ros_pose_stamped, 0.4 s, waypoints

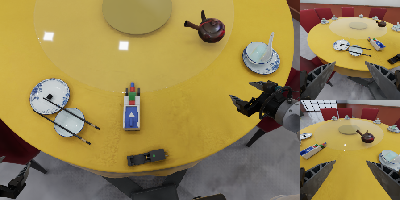R 345 -337 195, 76 28 -59, 36 -93 1, 82. L 250 389 189, 73 -32 -60, -40 -92 1, 81. Camera 104 19 856, 37 -7 -93, -19 -98 0
right_pose: {position: {x: 0.3454, y: -0.3369, z: 0.1947}, orientation: {x: -0.877, y: -0.165, z: -0.445, w: 0.076}}
right_gripper: {position: 0.0815}
left_pose: {position: {x: 0.2504, y: 0.3892, z: 0.1889}, orientation: {x: 0.877, y: -0.179, z: 0.435, w: 0.094}}
left_gripper: {position: 0.0812}

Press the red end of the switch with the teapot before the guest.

right_pose: {position: {x: 0.3363, y: -0.2449, z: 0.1713}, orientation: {x: -0.909, y: -0.123, z: -0.395, w: 0.060}}
right_gripper: {position: 0.0066}
left_gripper: {position: 0.0823}
